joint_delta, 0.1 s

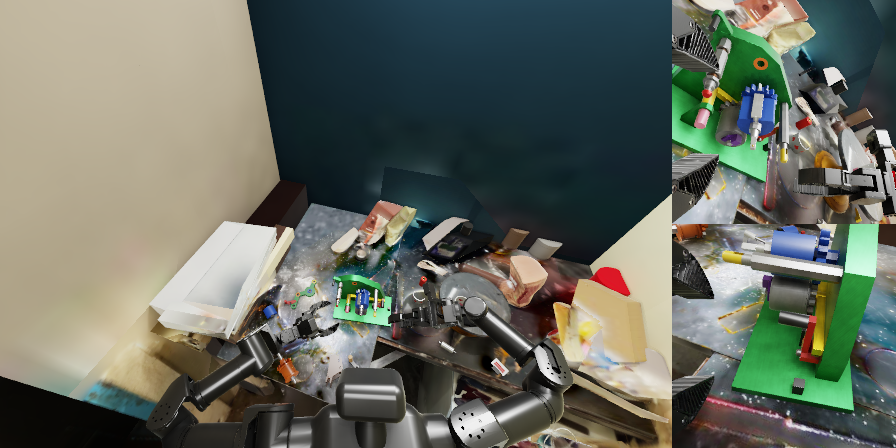R joints -81 -74 86 -101 -146 53 -18, 417 -177 96, 17 68 -71, 6 -72 -69, 69. L joints -15 76 -23 -143 41 24 -11, 419 86 179, 54 -75 -39, -82 -38 -43, 74. Camera -75 76 1192, 70 -1 -71, -2 -100 0

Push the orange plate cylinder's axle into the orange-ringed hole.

R500500500500500500500501 L541535554489455535439499
